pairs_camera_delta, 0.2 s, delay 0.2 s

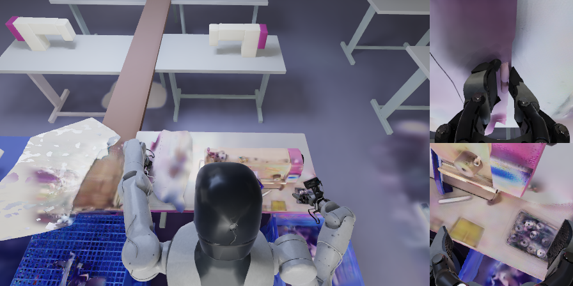R 460 245 1176, -31 -32 89, 93 -31 21, 121. L -423 151 1388, -1 50 87, -100 -2 0, 9. Camera 1271, 1 -55 -83

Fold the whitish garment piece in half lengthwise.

L: position x=-1 y=+0 z=+0 rotation rx=+0.0 ry=-0.2 rz=+0.1 grip=-9
